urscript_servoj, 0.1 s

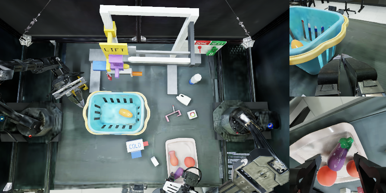R joints 47 29 2 -9 80 164, -261 -188 44, 37 -15 -92, 39 92 1, 59. L joints 67 18 47 -51 91 160, 81 260 100, -84 -49 -22, -51 86 0, 0. Camera 1 -1 899, 14 -3 -99, 0 -100 3
servoj([0.8129, 0.5132, 0.0303, -0.1529, 1.4014, 2.8658]) # right
rq_move(5) # right
servoj([1.1759, 0.3223, 0.8202, -0.8939, 1.5851, 2.7964]) # left
rq_move(255) # left

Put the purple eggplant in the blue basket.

servoj([0.8078, 0.5302, 0.0630, -0.1548, 1.3750, 2.8653]) # right
rq_move(0) # right
